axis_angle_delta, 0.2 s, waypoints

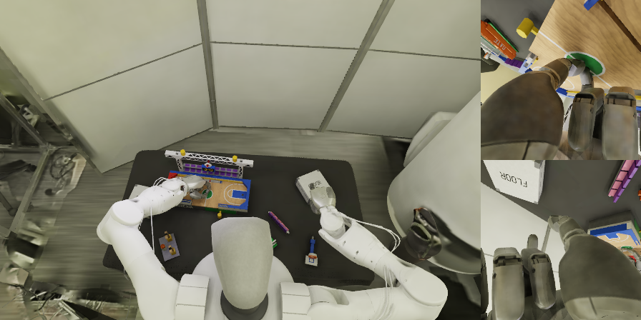R 467 -282 217, 50 -6 -86, -86 9 -51, 28, tips -50 -72 197, -46 -106 197, -28 -73 99, -8 -77 94, 10 -84 84. L 511 189 66, -4 -42 -91, 99 -16 4, 0, tips -41 90 185, -42 95 185, -28 77 99, -7 79 94, 11 85 83. Camera -85 15 1320, 54 2 -84, 7 -100 2

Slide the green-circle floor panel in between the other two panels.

right position: 0.0 0.1 0.0; rotation: -0.97 -0.21 -0.10 0.2; gripper: 2.9; thumb: 0.0 0.0 0.0; index: 0.1 0.1 -0.1; ring: 0.0 0.0 0.0
left position: -0.8 0.1 -0.1; rotation: 0.35 0.85 -0.39 0.8; thumb: 0.0 0.0 0.0; index: 0.0 0.0 0.0; middle: 0.0 0.0 0.0; ring: 0.0 0.0 0.0
